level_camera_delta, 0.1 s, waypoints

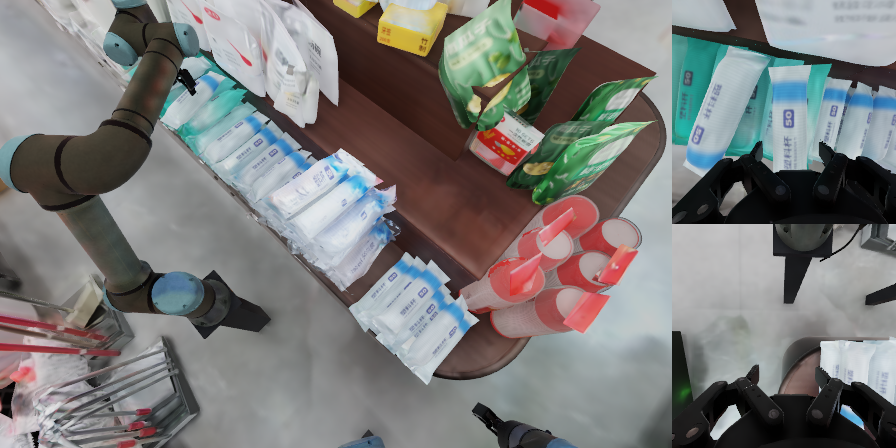R 346 947 -183, 0 100 0, -71 0 70, 88. L -563 838 835, 0 100 0, 84 0 -55, 88. Camera 1188, -4 93 36, 100 5 0

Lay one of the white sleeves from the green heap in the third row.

R500499499501500500500 L505510506
